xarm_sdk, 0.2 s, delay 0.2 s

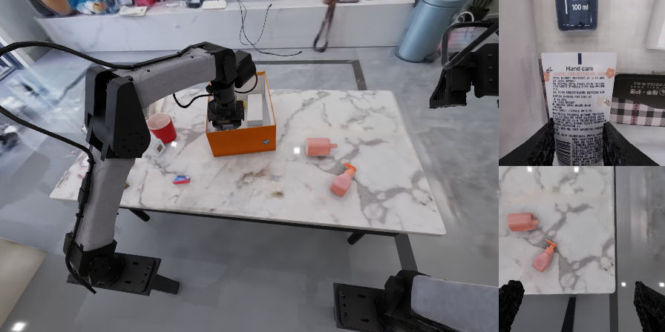R 279 -360 307, 46 -2 -89, -2 -100 1, 94. L 436 101 67, 15 13 -98, 20 -97 -10, 37. Camera -41 -76 552, 56 15 -81, 14 -99 -8
right.set_servo_cartesian([278.9, -360.3, 306.8, 179.5, -27.3, -1.1])
right.set_gripper_position(850)
left.set_servo_cartesian([435.8, 101.2, 66.7, -174.3, -10.1, 10.8])
left.set_gripper_position(337)

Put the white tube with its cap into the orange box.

right.set_servo_cartesian([278.7, -360.1, 306.9, 179.6, -27.3, -1.1])
left.set_servo_cartesian([439.6, 99.3, 52.1, -175.2, -10.5, 11.1])
left.set_gripper_position(0)
